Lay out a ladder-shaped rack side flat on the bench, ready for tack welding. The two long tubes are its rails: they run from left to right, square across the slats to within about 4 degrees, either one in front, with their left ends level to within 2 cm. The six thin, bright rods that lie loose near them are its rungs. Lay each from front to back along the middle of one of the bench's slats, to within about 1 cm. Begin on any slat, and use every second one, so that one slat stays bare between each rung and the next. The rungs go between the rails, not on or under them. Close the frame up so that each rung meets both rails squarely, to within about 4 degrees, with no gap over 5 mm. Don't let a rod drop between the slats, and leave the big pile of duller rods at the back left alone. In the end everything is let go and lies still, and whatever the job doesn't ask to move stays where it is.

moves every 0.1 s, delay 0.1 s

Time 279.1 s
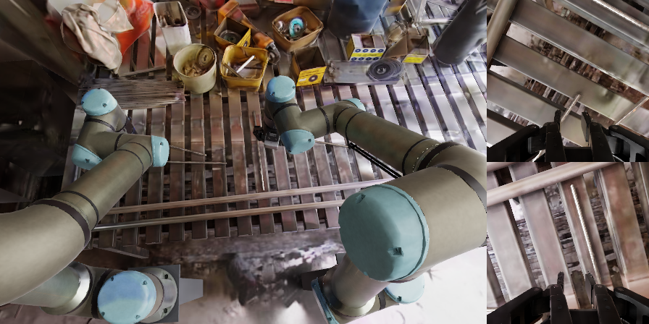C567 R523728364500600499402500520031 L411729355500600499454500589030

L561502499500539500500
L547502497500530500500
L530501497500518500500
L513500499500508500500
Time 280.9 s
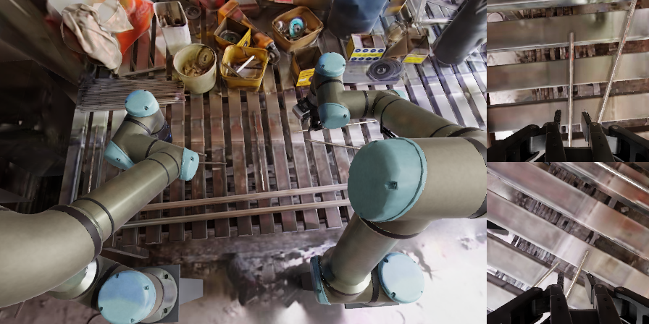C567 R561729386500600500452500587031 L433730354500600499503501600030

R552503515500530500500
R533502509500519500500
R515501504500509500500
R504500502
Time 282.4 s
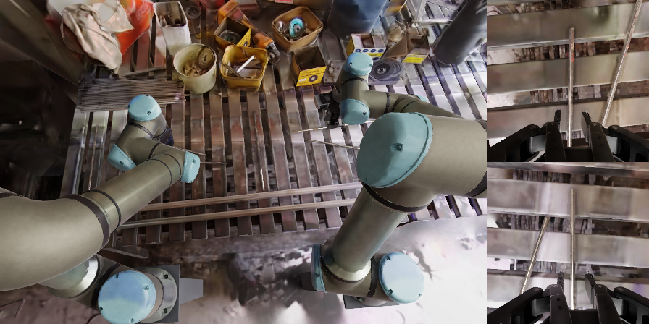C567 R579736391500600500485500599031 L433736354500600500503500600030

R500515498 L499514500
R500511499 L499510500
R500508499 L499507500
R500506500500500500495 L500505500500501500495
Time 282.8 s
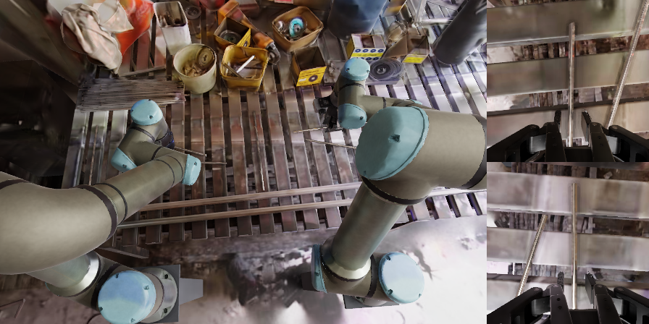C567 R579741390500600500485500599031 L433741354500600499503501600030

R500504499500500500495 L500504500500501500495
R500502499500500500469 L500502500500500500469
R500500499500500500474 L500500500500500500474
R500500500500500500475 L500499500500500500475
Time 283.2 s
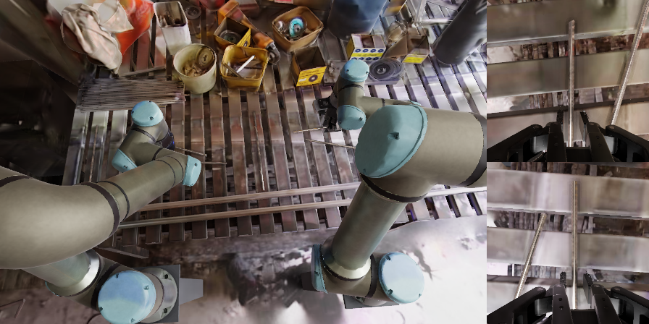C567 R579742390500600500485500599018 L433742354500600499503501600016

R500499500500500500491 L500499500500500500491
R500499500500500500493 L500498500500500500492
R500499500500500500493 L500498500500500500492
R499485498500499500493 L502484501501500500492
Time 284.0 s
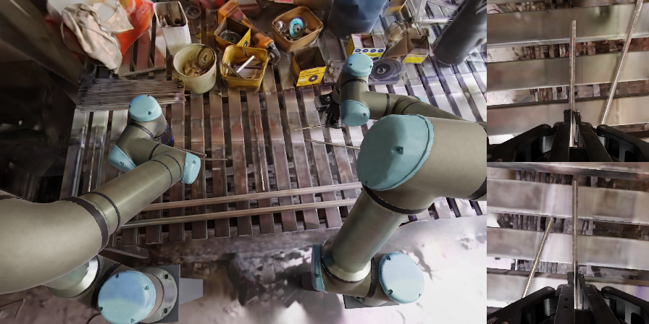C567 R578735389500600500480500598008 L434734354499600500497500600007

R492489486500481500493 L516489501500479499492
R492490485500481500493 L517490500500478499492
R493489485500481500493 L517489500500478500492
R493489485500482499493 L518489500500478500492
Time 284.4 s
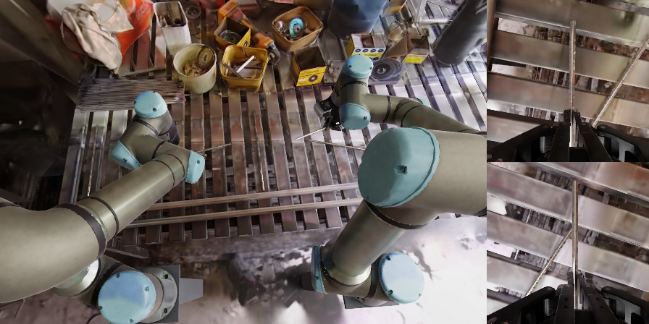C567 R576731384499600500458500591008 L440731354500600500470500596007

R493489484500482499493 L517489501500479500492
R493489484501481500493 L517489501500479500492
R492490484500481500493 L518489501500479500492
R492490485500481500493 L518489500500479500492
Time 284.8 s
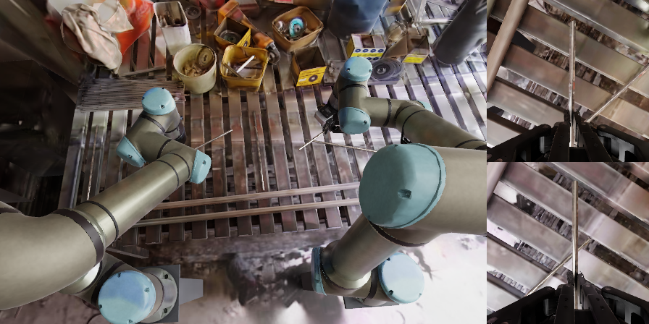C567 R573727378500600500438500579008 L446727354500600499446500584007

R492490485500481500493 L517489500500479500492
R493489485500481500493 L517489500500479500492
R492489485500481500493 L517489501501478500492
R492489485500482500493 L517490501501478500492
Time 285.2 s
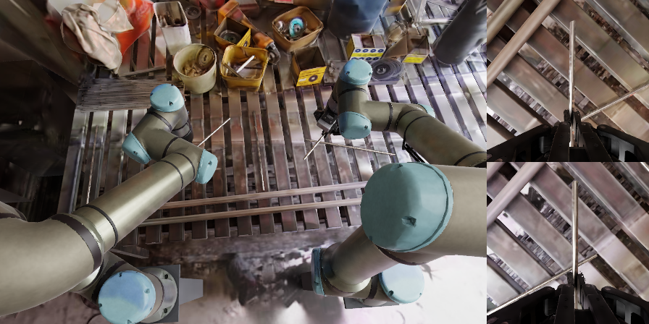C567 R571723373500600500422500562008 L452723354500600499426500567007

R493490484500481500493 L517489501500478500492
R493490484500481500493 L517489500500479500492
R493490485500481500493 L517489500500479499492
R494491487500484500493 L515491500500482500492
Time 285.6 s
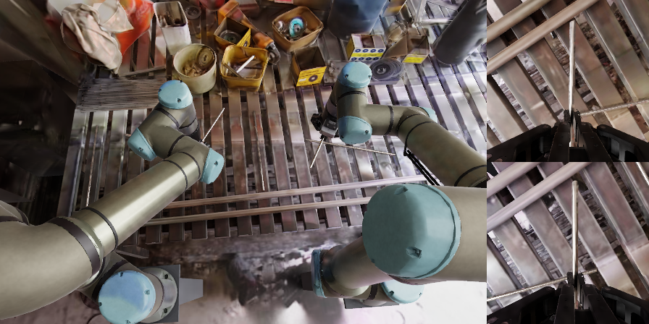C567 R568720368500600499409500542008 L458720354500600500410500544007

R495493489500487500493 L512492501500485500492
R497496494500493500493 L507495500500492500492
R498498497 L503498500500497500492
hold
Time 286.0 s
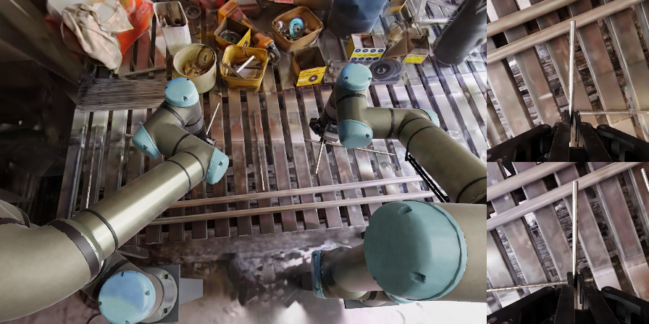C567 R567717365500600499404500529008 L461718354500600500404500529007

hold
hold
hold
R496504500500497500493 L504505500500497500492
R492509499500494500493 L508509501500494500492
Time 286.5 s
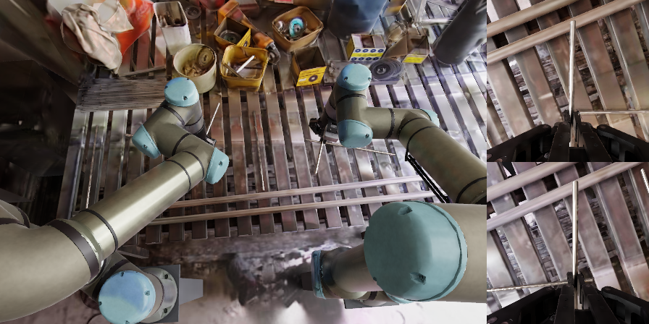C567 R566717365500600499404500529008 L461717354500600499404500529007

R489513499500492500493 L510513501500492500492
R491511499500493500493 L508511500500493500492
R491511499500493500493 L508511500500493500492
R490512499500493500493 L509511500500493500492
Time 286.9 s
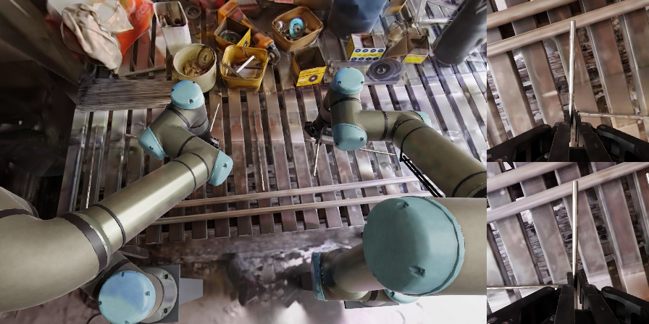C567 R563721364500600500402500521008 L465721355500600500402500521007

R488514499500492500493 L509513500500492500492
R489513499500492500493 L509513500500492500492
R489513499500491500493 L509513500500492500492
R492510499500493500493 L508511500500494500492
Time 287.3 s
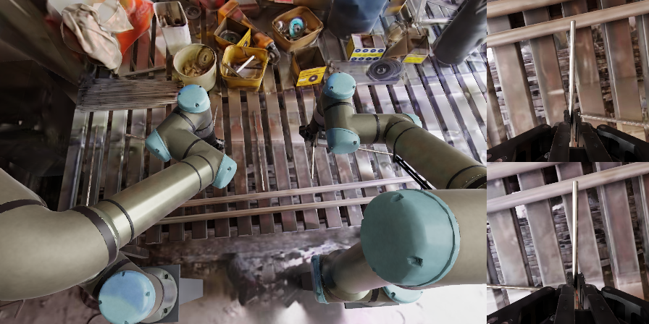C567 R559725364500600500401500511008 L468725355500600500401500511007

R491511499500493500493 L508511500500494500492
R491511499500493500493 L508512500500493500492
R489514499500492500493 L509513500500492500492
R489513499500492500493 L509513500500491500492
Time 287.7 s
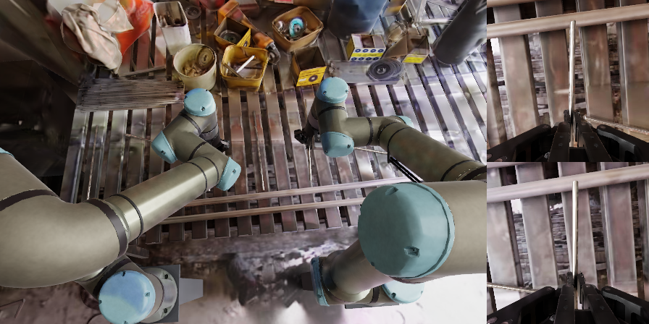C567 R556729364500600500400500502008 L471729355500600500400500503007

R489514499500492500493 L509513500500492500492
R491510499500493500493 L507511500500493500492
R495512499500496500493 L504512500500496500492
R497514499 L502514500
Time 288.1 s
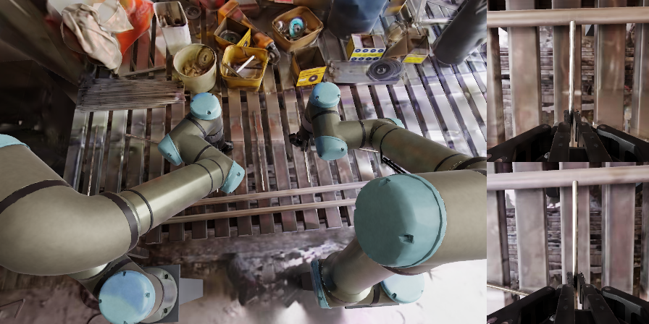C567 R552733364500600500400500494008 L474733355500600500400500494007

R497518499500499500493 L502518499
R497517500 L502518499500499500492
R498515500500498500493 L502515499
R499512500 L500511499
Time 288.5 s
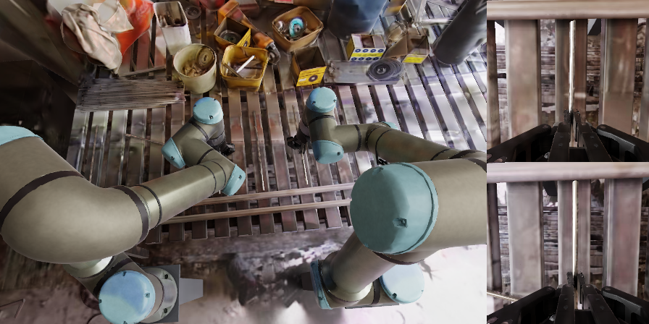C567 R551738364500600500400500492008 L475739355501600500400501492007

R499509499 L500509499
R500506499 L499506499
R500504500 L499504500
R500502500500500500515 L499502500500499501514
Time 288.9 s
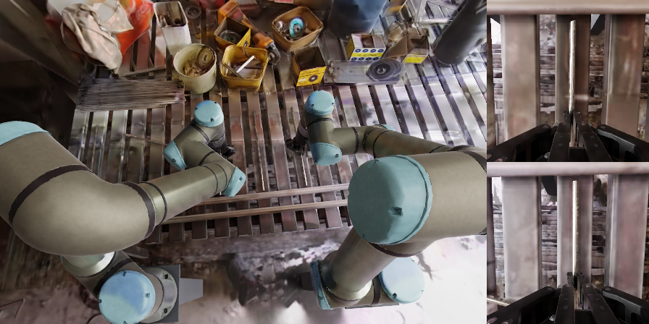C567 R551741363500600500400500491008 L475741355501600500400501492007

R500501500500500500515 L499501500500499500514
R500499501500500500524 L500500500500499500523
R500499500500500500514 L500499499499500500514
R501487500500500500509 L499487500500500500509
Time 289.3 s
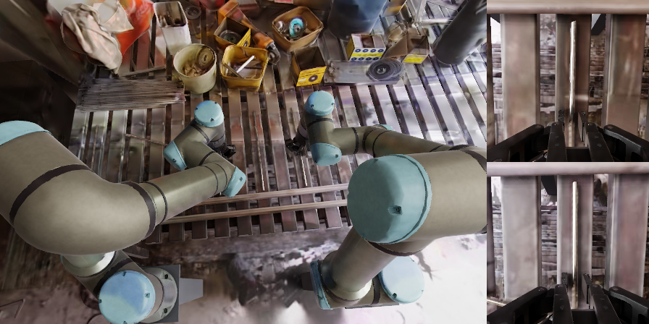C567 R551741363500600500400500491027 L475742355500600500400500491025

R502475501 L498475501
R509471502500506500500 L492470504501494500500
R515476504500513500500 L485476505500487500500
R522482505500518500500 L479481507500482500500
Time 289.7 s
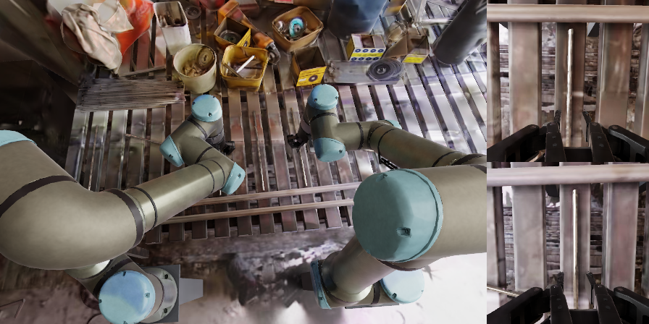C567 R553734364500600500400500495031 L473734356500600500401500488030

R523483506500518500500 L477483508500481500500
R521487505500516500500 L480486507500484500500
R518489504500514500500 L483489506500486500500
R510494502500508500500 L491493504500492500500
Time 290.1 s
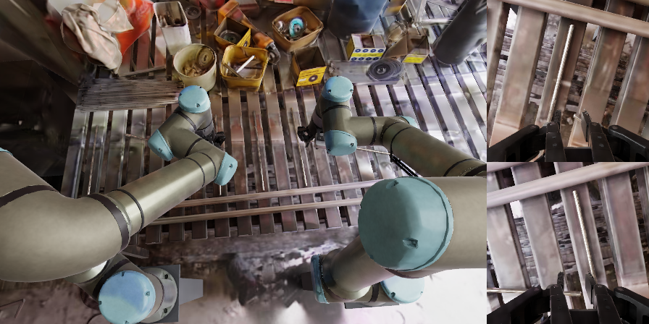C567 R560729365500600500401500516031 L466729358500600500405500467030

R505497501 L496497502500496500500
hold
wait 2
L496500502500497500500
L487501506500489500500
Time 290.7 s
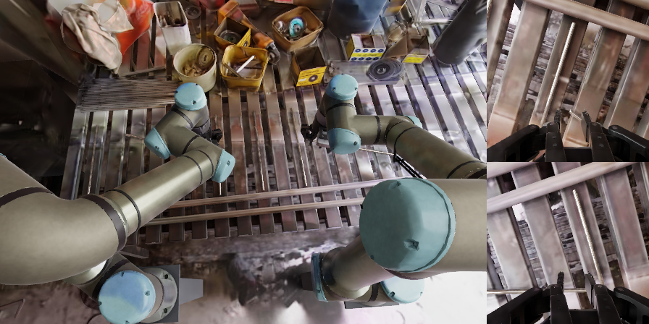C567 R562728366500600500402500521031 L464728359500600500407500462030

L473502512500478500500
L461503517500468500500
L452503520500461500500
L447504519500458500500
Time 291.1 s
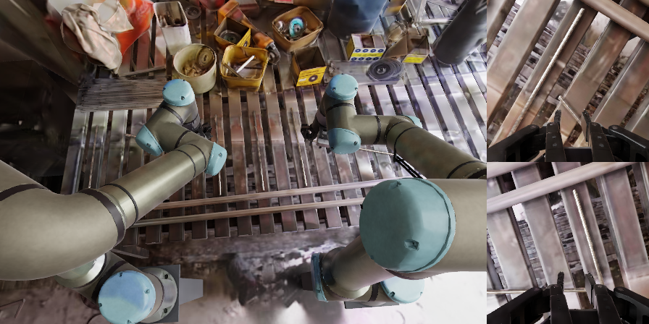C567 R562728366500600500402500521031 L454728363500600500422500438030

L446504517500458500500
L450504513500462500500
L460503510500469500500
L474502506500480500500
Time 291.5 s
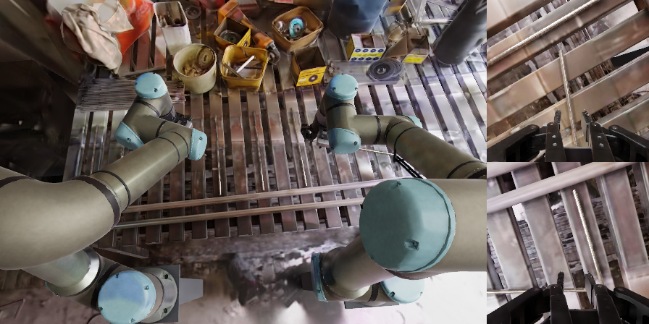C567 R562728366500600500402500521031 L436730368500600500461500408030

L488501504500491500500
L497500502
hold
hold
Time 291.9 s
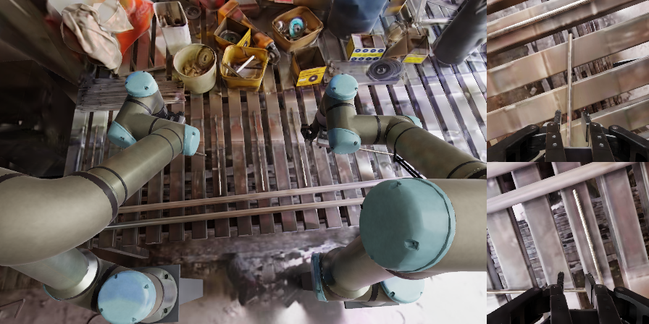C567 R562728366500600500402500521031 L431730370500600500473500404030

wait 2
R502500501500504500500
R506500502500509500500
R509501503500516500500
R512501504500520500500
R514502505500524500500
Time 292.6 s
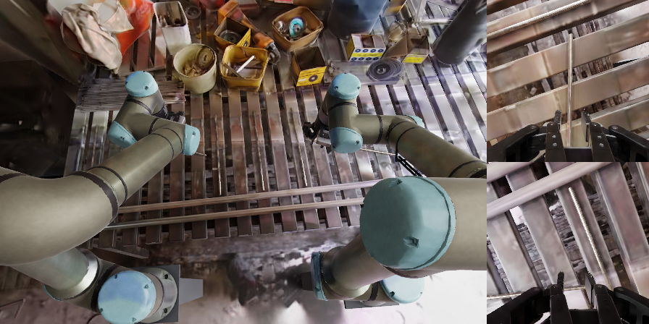C567 R564728366500600500406500533031 L431730370500600500473500404030

R517502505500527500500
R519503505500530500500
R520502505500533500500
R521503505500534500500
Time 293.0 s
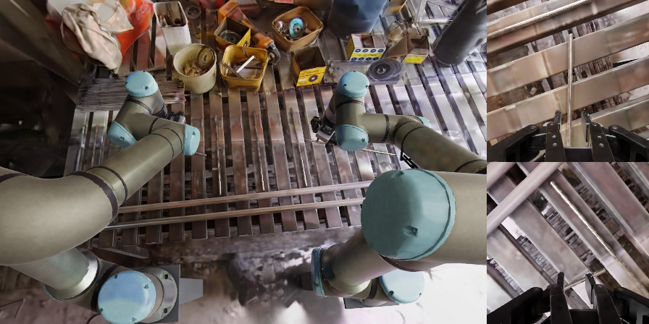C567 R571728368500600500422500563031 L431730370500600500473500404030

R522503505500535500500
R522503505500535500500
R522503504500535500500
R521503504500533500500
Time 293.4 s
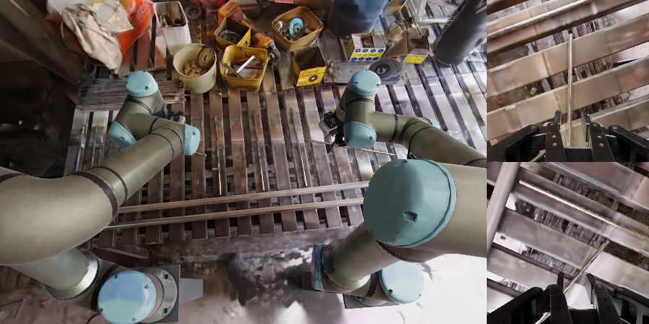C567 R578729370500600500457500590031 L431730370500600500473500404030

R521503503500532500500
R519503502500529500500
R517502502500527500500
R514502502500523500500
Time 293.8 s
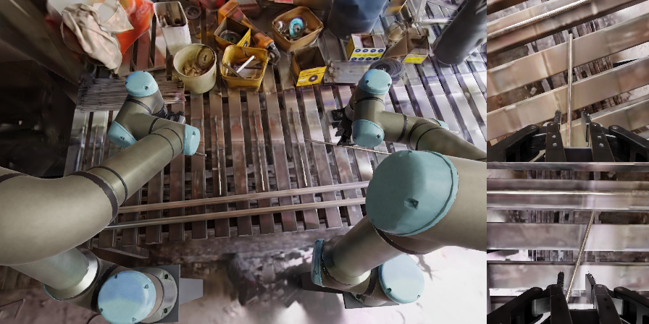C567 R586729371500600500494500600031 L431730370500600500473500404030

R512502501499519500500
R509502501500514500500
R506502500500509500500
R503502500500504500500
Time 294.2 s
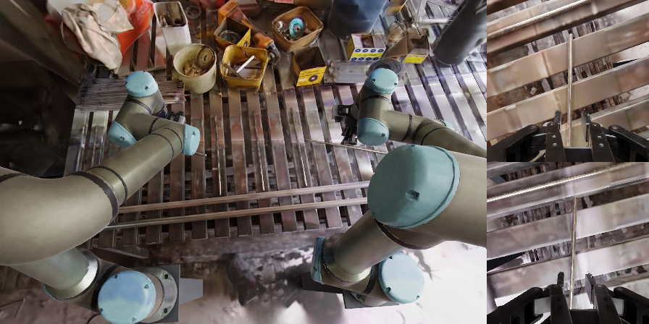C567 R590730371500600500517500599031 L431730370500600500473500404030

hold
hold
hold
hold
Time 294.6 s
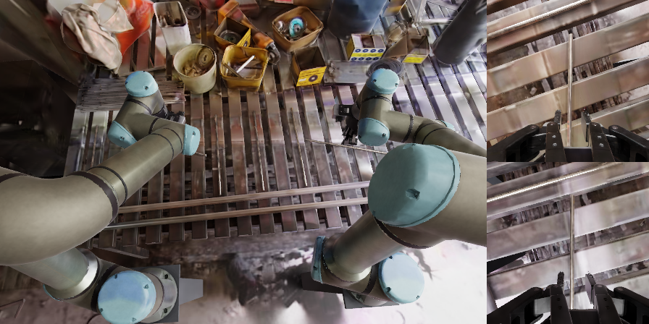C567 R590730371500600500519500598031 L431730370500600500473500404030

R499506499 L500506500
R499512499 L500512500
R499517499 L500517500
R500515499 L499515499
R500515499 L499515499
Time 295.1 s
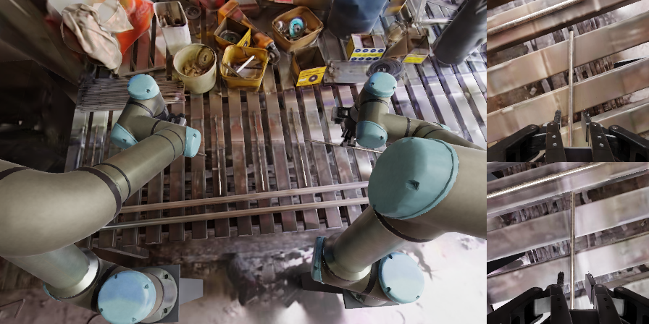C567 R590734371500600500519500598031 L431734370500600500473500404030

R500515499 L499515499
R499517499 L500517499
R499514499 L500514499
R499511499 L500511499
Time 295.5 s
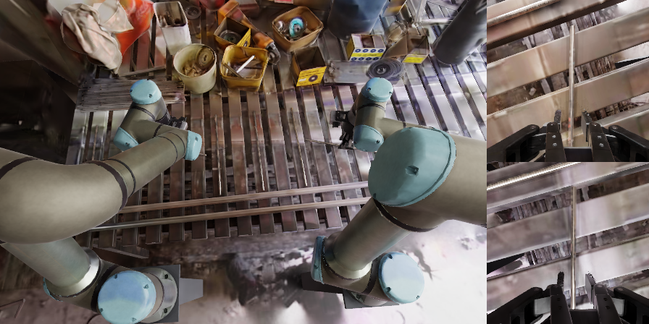C567 R590739371500600500519500598031 L431739370500600500473500404030

R500508499 L500508499
R500506499500500500495 L500506499500500500495
R500505499500500500495 L500504499500500500495
R499502499500500500469 L500502500500500500470
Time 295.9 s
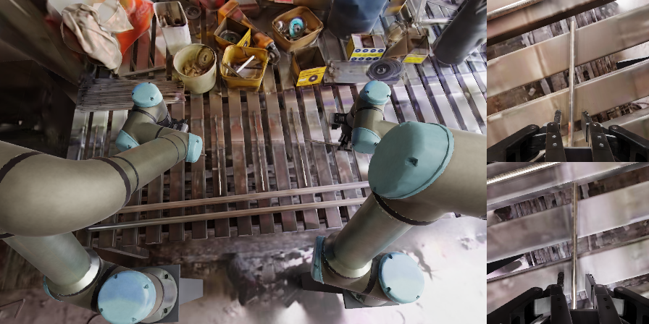C567 R590742371500600500519500598029 L431742370500600500473500404028

R499501499500500500474 L500501499500500500474
R499500499500500500475 L500500500500500500475
R500500499500500500491 L500499500500500500491
R500499499500500500493 L500499500500500500492
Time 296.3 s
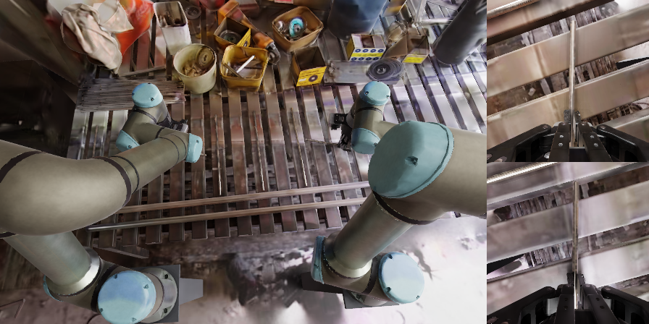C567 R590742371500600500519500598008 L431742370500600500473500404007

R500499499500500500493 L500498500500500500492
R499486500500500500493 L499485499501501500492
R498473500500499500493 L498472497
R497471501500491500493 L496471495501506500492
R496480501500483500493 L495481493500509500492
